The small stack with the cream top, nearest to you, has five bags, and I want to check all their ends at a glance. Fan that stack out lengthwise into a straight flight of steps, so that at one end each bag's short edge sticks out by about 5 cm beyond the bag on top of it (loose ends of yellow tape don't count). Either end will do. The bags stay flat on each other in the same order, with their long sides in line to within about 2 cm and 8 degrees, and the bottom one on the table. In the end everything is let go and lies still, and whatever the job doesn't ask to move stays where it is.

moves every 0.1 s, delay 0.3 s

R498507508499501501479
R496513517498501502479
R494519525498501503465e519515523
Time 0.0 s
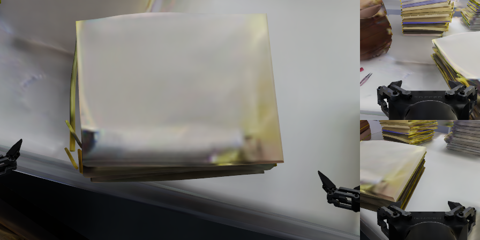C570 R580716308472558576594500534102e588675161 L408715320517556581598495482102e385664169

R494522528498502504476e521515526
R493520522498502503485
R493519522498502503476
R492521526497502504479e514515528
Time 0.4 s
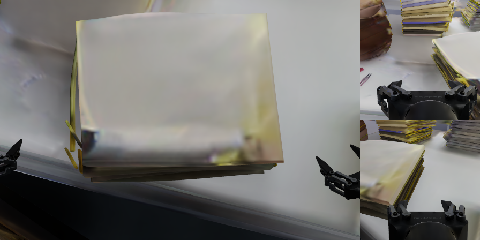C570 R579720314472559576595503532076e591678166 L408715320517556581598495482102e385664169

R493520525497502503486e518510527
R493522524498501502476
R492523526498501503479
R493522525498501503486
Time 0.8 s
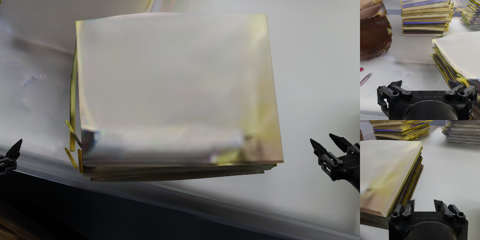C570 R576728323472560575595510528044e596685176 L408715320517556581598495482102e385664169

R493520524499501503476e513506525
R494519521499501502479e517501522
R495518516499501501489
R495513514
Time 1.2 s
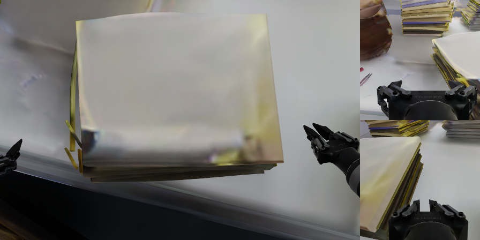C570 R573737335470561574595515526016e598691188 L408715320517556581598495482102e385664169

R496510510e512498513
R498508509499501501500e517493513
R498508506
R498506506
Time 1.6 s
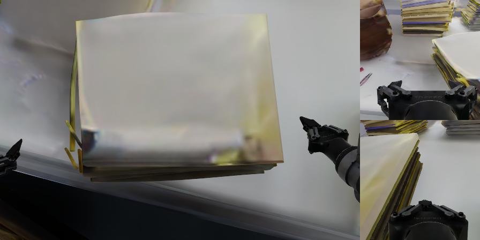C570 R571743341470560574595517525000e602693195 L408715320517556581598495482102e385664169

R498505505e513494509
R499505505e517491509
R499506504499500500500
R499505504
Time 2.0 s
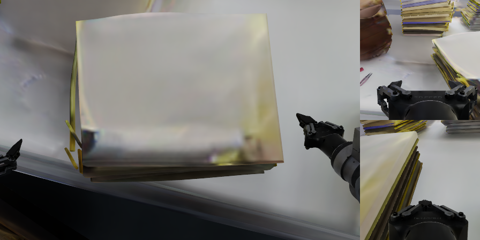C570 R570745344470561574595518524000e606691198 L408715320517556581598495482102e385664169

R499504504e512493508
R499503502e513492506
R501502500
hold
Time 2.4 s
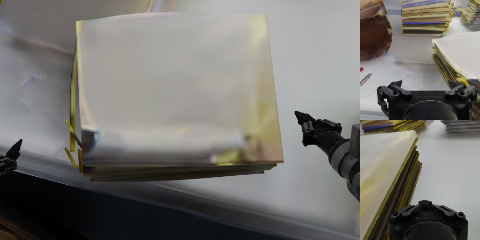C570 R569747346470561574595519523000e610690201 L408715320517556581598495482102e385664169

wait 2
R495507510500495500500
R488513519500490501500
R487515523499488500500
R486516523499488500500e515494543
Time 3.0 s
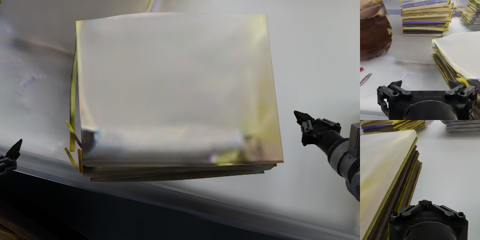C570 R568747347469561573595519525000e613688204 L408715320517556581598495482102e385664169

R482513520500489500500e512493540
R479512515499489499500
R475507507499493500500
R477502503
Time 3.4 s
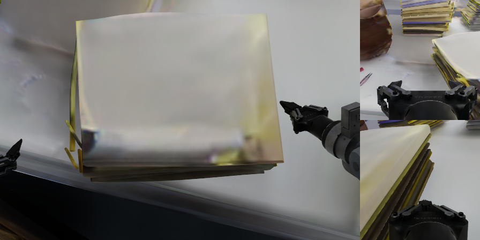C570 R562752354457560567590521539000e617687217 L408715320517556581598495482102e385664169

R474501499
R471499499e497503507
R470497500e498502508
R470498498
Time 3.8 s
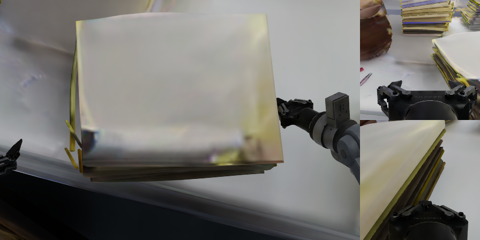C570 R552755358452561562586520547000e616688226 L408715320517556581598495482102e385664169

R474498498
R477498498
R487490498e505495505
R494481498e513488505
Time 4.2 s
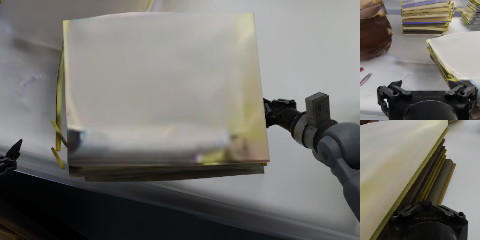C570 R543755358452561563586520546000e615690228 L408715320517556581598495482102e385664169

R496480499
R492483498
R483490498
R476494499e499500510
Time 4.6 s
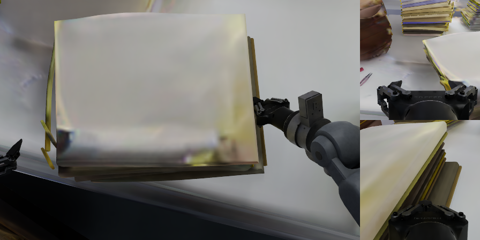C570 R539752357452561562586521546000e616689230 L408715320517556581598495482102e385664169

R471497499e499500513
R472498498
R479498499
R482498498
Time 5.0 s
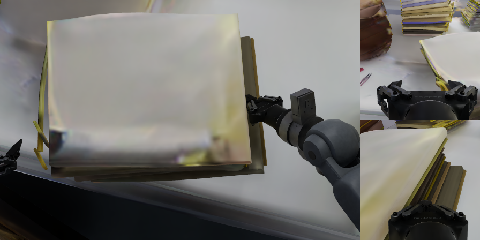C570 R534749357452561563586520546000e615689231 L408715320517556581598495482102e385664169

R490489500e507492510
R494480502e513486513
R495478504
R493482504
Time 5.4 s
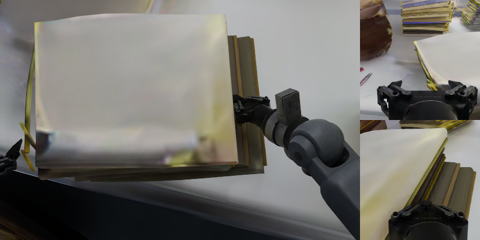C570 R527749357452561562586521546000e614690234 L408715320517556581598495482102e385664169

R484490502
R476494501e498498516
R472497498e499497518
R474498497
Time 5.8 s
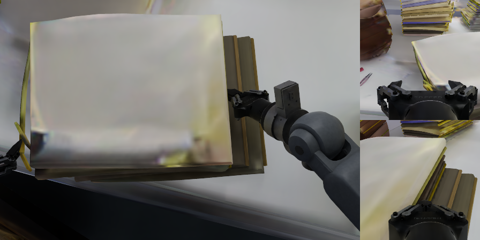C570 R526743358452562562586520547000e616687238 L408715320517556581598495482102e385664169

R479498499
R482498498
R491488498e507490512
R496478498e514483513
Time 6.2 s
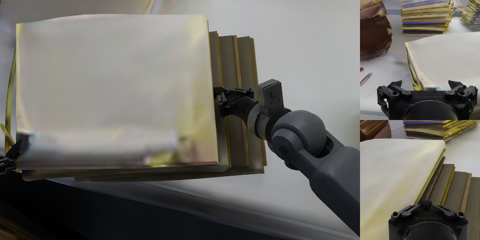C570 R517742359452561563586520547000e615687244 L408715320517556581598495482102e385664169

R497476499
R493480498
R485489497e500495512
R480493500e498495517
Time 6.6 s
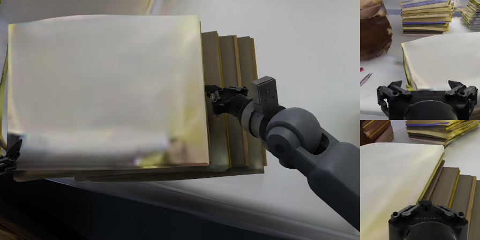C570 R514738358451561562586521546000e616685247 L408715320517556581598495482102e385664169

R483498498
R485498499
R487499499
R487499499e500493514
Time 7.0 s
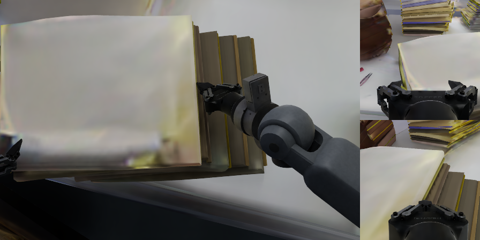C570 R509733358451561562586520547000e616683251 L408715320517556581598495482102e385664169

R490500499e503489516
R494500500
R494501499
R493500500
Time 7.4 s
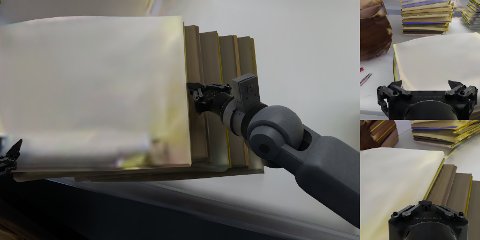C570 R504733357451561562586521547000e614683255 L408715320517556581598495482102e385664169

R492500499e501493511
R494500499e503490512
R498500500
hold
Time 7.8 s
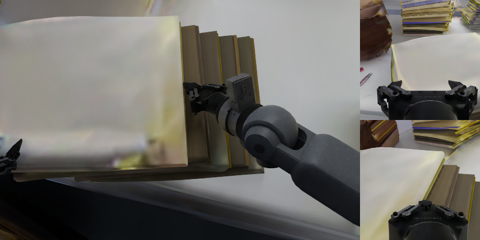C570 R502733357451561562586521547000e614682257 L408715320517556581598495482102e385664169

hold
hold
hold
R506496498
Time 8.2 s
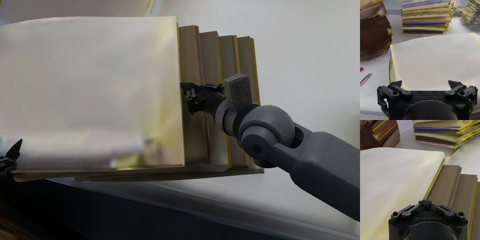C570 R500733357451561562586521547000e615679260 L408715320517556581598495482102e385664169

R513491497
R519483493501499500515
R522479489501499500515e524475491
R525476481501502497540e525474488
R526473475502505495533
R522470467502505496540
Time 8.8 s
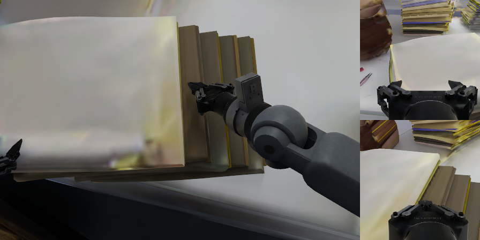C570 R507729355451561562586521547007e620675257 L408715320517556581598495482102e385664169

R523470465501505496534
R518475471501503496540
R512479478502502497539
R505489488501501499526
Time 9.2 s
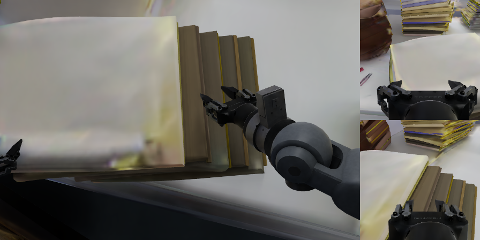C570 R519719345460563567590514541055e629666252 L408715320517556581598495482102e385664169

R499495495500500500512
hold
R499498500
R499498500
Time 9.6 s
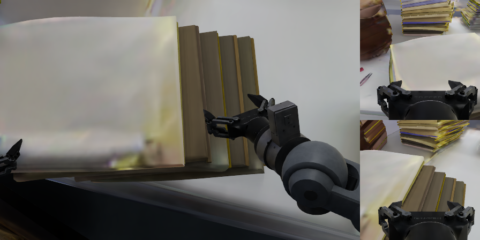C570 R523714338465564568592510538100e633661247 L408715320517556581598495482102e385664169

R499498500
R499498500
hold
hold
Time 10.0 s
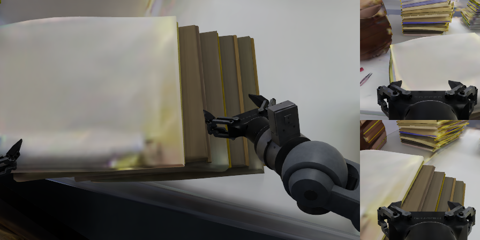C570 R524713338465564568592510538101e633661247 L408715320517556581598495482102e385664169

hold
hold
hold
hold
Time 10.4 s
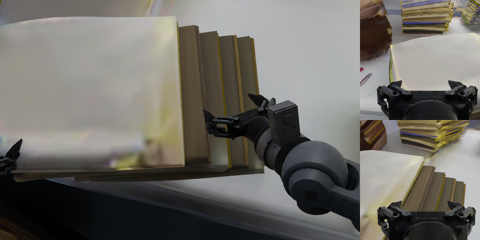C570 R523713338465564568592510538101e633661247 L408715320517556581598495482102e385664169

hold
hold
hold
hold
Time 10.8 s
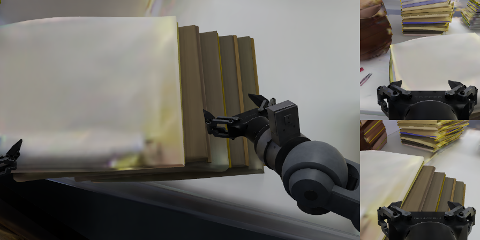C570 R523713338465564568592510538101e633661247 L408715320517556581598495482102e385664169

hold
hold
hold
hold
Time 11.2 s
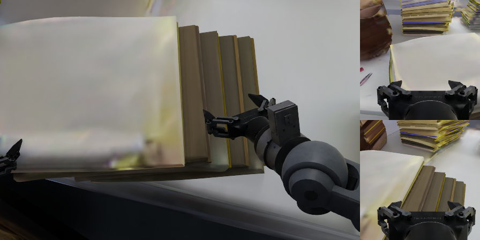C570 R523713338465564568592510538101e633661247 L408715320517556581598495482102e385664169

done
